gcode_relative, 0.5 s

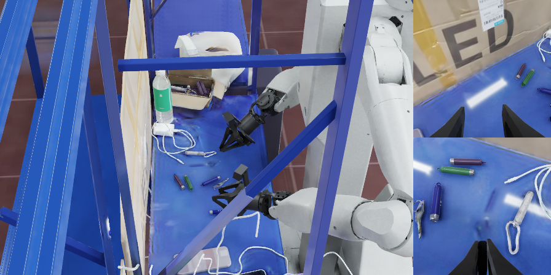R 365 -66 59, 73 31 -61, 40 -92 1, 9. L 400 225 146, 82 -50 -29, -55 -82 -14, 37. Camera 503 1522 1564, -4 -74 -68, -100 5 0

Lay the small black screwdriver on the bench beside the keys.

T1 G91 G1 X-21.2 Y66.6 Z-10.2 A-1.0 B3.2 C10.6 S0.0
T2 G91 G1 X0.0 Y0.0 Z0.0 A0.0 B0.0 C0.0 S37.5
